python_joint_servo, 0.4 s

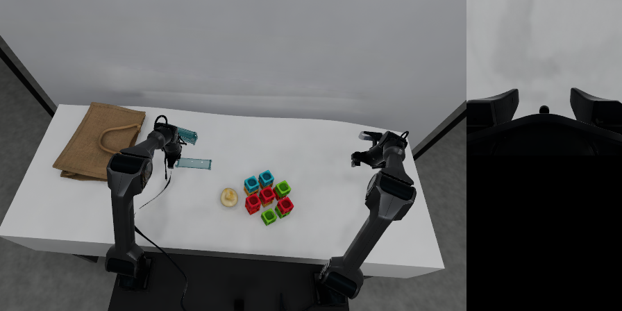R joints -29 129 -97 7 54 -25, 442 -483 133, 17 -1 -99, 5 100 0, 69. L joints -7 128 -85 5 45 -100, 439 259 87, 12 4 -99, -99 1 -12, 6. Camera -121 2 1101, 50 2 -86, 7 -100 2
right.servo_j([-0.507, 2.247, -1.690, 0.116, 0.934, -0.440])
right.gripper.move(0.069)
left.servo_j([-0.124, 2.227, -1.475, 0.080, 0.792, -1.737])
left.gripper.move(0.006)

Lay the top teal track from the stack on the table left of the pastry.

right.gripper.move(0.070)
left.servo_j([-0.141, 2.293, -1.437, 0.095, 0.758, -1.797])
left.gripper.move(0.000)
